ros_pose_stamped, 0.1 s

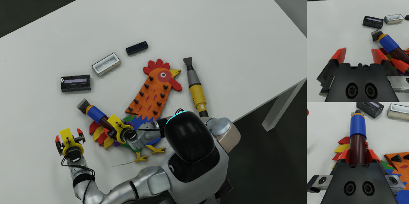R 306 137 39, 76 24 -60, 31 -95 2, 39. L 335 280 92, 83 -15 -54, -17 -99 1, 66. Camera -291 317 1672, 33 -21 -92, -53 -85 0
right_pose: {position: {x: 0.3063, y: 0.1367, z: 0.0385}, orientation: {x: -0.883, y: -0.143, z: -0.443, w: 0.063}}
right_gripper: {position: 0.0389}
left_pose: {position: {x: 0.3349, y: 0.2802, z: 0.0919}, orientation: {x: 0.875, y: -0.073, z: 0.477, w: 0.047}}
left_gripper: {position: 0.0660}

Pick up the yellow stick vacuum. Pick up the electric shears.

right_pose: {position: {x: 0.3074, y: 0.1367, z: 0.0358}, orientation: {x: -0.884, y: -0.138, z: -0.442, w: 0.062}}
right_gripper: {position: 0.0599}
left_gripper: {position: 0.0662}
